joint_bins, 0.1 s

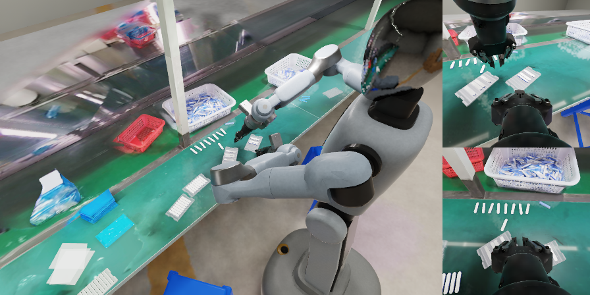R joints 21 57 -75 99 137 -5 66, 542 -100 45, 44 -5 -90, -10 -99 0, 17. L joints -3 -72 82 -105 -92 -4 -64, 441 -128 11, 68 -36 -64, -47 -88 -1, 0. Camera -13 731 1016, 43 -55 -72, -79 -61 0

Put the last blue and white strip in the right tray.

126 136 130 119 132 133 133 41 128 128 128 128 128 128 128 0
